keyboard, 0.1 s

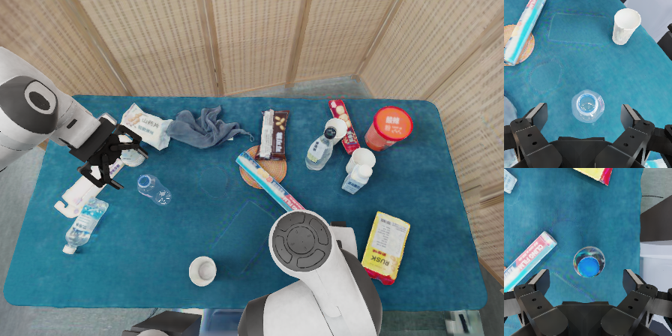R 120 646 42, 19 98 2, 0 3 -100, 85. L -290 628 232, 43 87 -26, -53 1 -85, 85. Camera 849, 1 93 36, 100 -1 0

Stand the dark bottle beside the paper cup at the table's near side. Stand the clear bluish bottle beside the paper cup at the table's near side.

-
